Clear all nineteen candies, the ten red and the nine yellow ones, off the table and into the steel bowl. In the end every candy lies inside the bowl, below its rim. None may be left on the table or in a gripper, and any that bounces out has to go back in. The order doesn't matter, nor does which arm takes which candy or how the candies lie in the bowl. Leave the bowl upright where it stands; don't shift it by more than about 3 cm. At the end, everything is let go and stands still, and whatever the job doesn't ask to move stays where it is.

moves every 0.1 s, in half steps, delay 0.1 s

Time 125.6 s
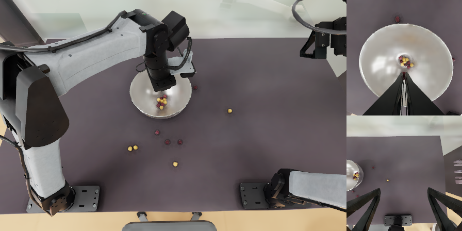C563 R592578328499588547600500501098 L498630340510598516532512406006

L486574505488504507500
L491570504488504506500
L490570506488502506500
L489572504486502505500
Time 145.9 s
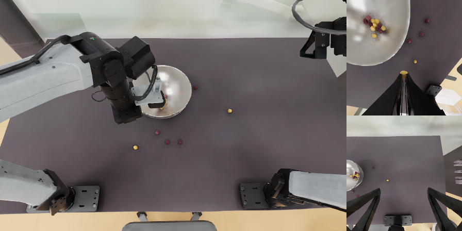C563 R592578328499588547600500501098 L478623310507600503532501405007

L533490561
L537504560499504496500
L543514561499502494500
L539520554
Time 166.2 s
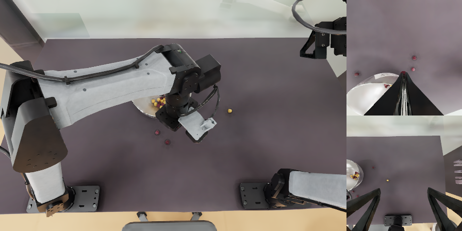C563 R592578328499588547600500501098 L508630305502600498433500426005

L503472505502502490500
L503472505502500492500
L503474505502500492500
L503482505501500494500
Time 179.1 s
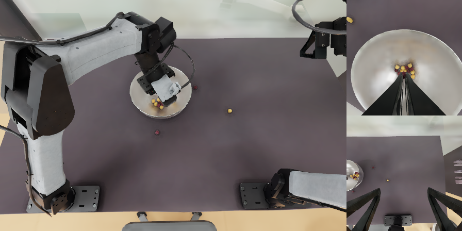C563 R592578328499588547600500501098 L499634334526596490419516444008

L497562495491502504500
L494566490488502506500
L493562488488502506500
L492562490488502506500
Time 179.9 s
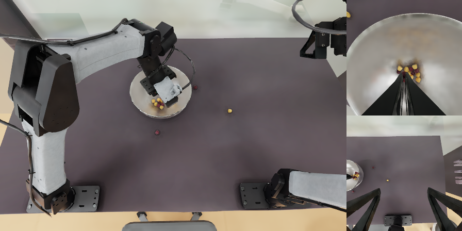C563 R592578328499588547600500501098 L499640335527596489419516443008

L491544486490502506500
L491544486490502506500
L491544486490502506500
L491544486490502506500
L493536488493502504500
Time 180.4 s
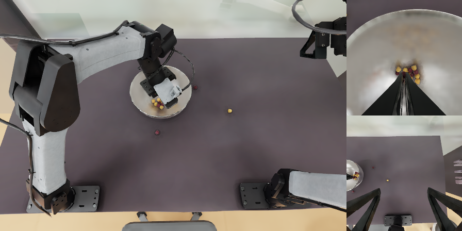C563 R592578328499588547600500501098 L499643334525596487419514443008

L496520493
L499506498
hold
hold
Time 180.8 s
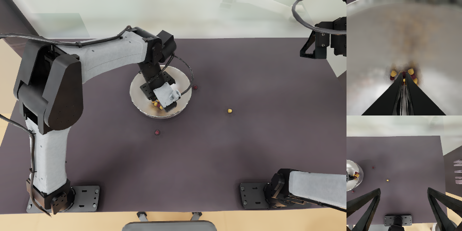C563 R592578328499588547600500501098 L498645333524596485419512443008

L500498500500500500522
L500496500500500500522
L492470484507506504510
L485444468516512510500
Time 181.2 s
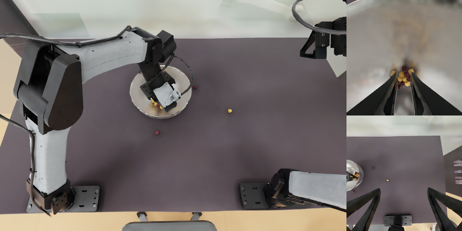C563 R592578328499588547600500501098 L498645333524596485418511443029

L479418458529520515500
L481392461541526518500
L481390461546530521500
L474402463546530523500
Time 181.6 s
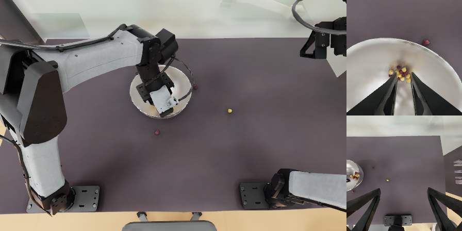C563 R592578328499588547600500501098 L495634326516599496412512455029

L468412460547530527500
L467416457547528527500
L474438445547528527500
L480460436549528526500
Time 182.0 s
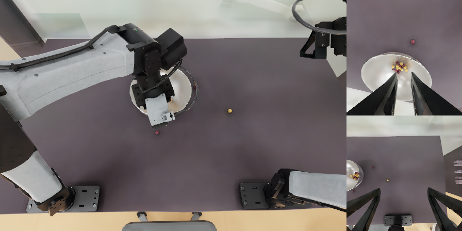C563 R592578328499588547600500501098 L493623317505599513404509473029

L485488433547526526500
L492504439550524524500
L491496469539512517500
L490510481529502509500
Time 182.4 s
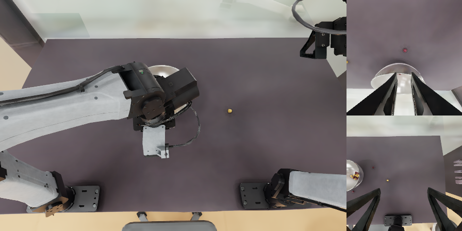C563 R592578328499588547600500501098 L493627303496595530400498493029

L495524486522496501500
L495536478518496500500
L497542495515496499500
L496548518513494499500
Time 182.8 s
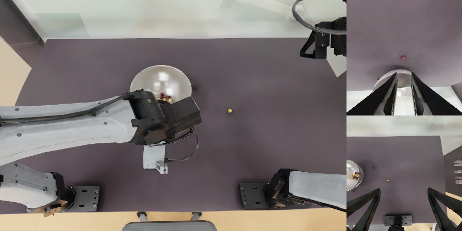C563 R592578328499588547600500501098 L492635300496593535400498493029

L493552529510494500500
L488542524507496504500
L486534523507498506500
L490526524507500504500
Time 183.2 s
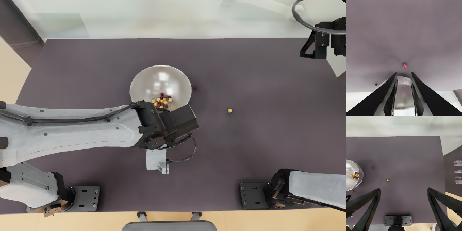C563 R592578328499588547600500501098 L493644303497593537400500492029

L490526524507500504500
L489524522507500506500
L492518519505500503500
L492512517505500503500
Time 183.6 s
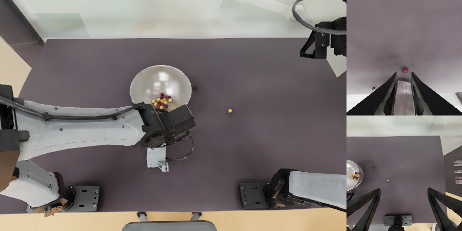C563 R592578328499588547600500501098 L492649305497593537400500492029

L492510515505500503500
L495510513505500503500
L493512513505500503500
L493510513505500503500
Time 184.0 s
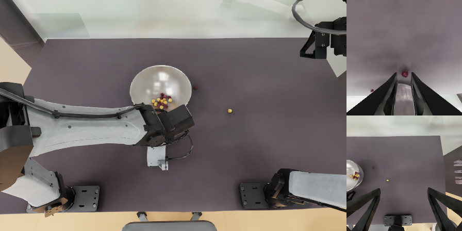C563 R592578328499588547600500501098 L492652307497593537400500492029

L493504511505500503500
L494498509505498503500
L496496507505498503500
L496496507505498503500
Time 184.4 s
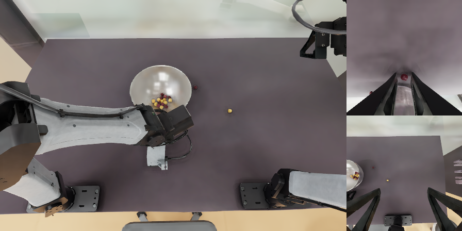C563 R592578328499588547600500501098 L492653307496593537400499492029

L496494507506498501500
L496494507506498501500
L496494507
L497496505
L499496504
hold
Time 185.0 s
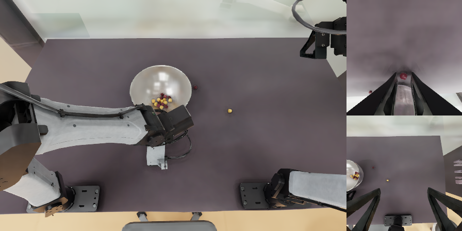C563 R592578328499588547600500501098 L491653308495592539400498492029

hold
hold
hold
L500498498500500500478
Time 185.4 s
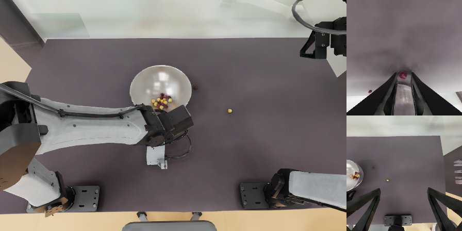C563 R592578328499588547600500501098 L491652308495592540400498492029

L500498500500500500478
L500498500500500500492
hold
hold
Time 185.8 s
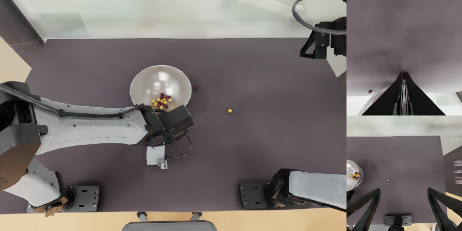C563 R592578328499588547600500501098 L491652308495592540400498492007

hold
L502464484495492495500
L502430466490484491500
L515396460489472479500
L538378460490466465500
